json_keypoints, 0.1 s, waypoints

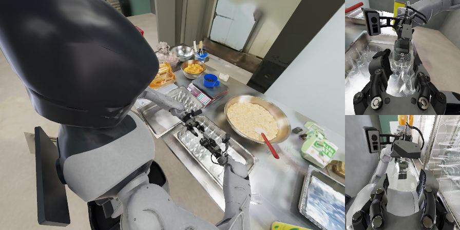R 420 -119 180, 2 100 -2, 0 -2 -100, 60. L 422 -89 178, -1 -100 0, -98 1 20, 44. Camera 81 -256 843, 34 48 -81, 81 -58 0
{"right": {"points": [417.8, -239.4, 182.3, 420.0, -118.6, 219.7, 420.2, -120.3, 139.7]}, "left": {"points": [422.9, 31.4, 177.6, 390.4, -88.3, 184.1, 453.4, -88.8, 171.5]}}

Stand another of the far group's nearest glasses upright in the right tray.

{"right": {"points": [417.8, -239.1, 181.5, 419.4, -118.5, 208.2, 419.5, -119.7, 149.5]}, "left": {"points": [423.8, 32.0, 178.3, 398.7, -87.7, 182.8, 446.4, -88.2, 173.6]}}
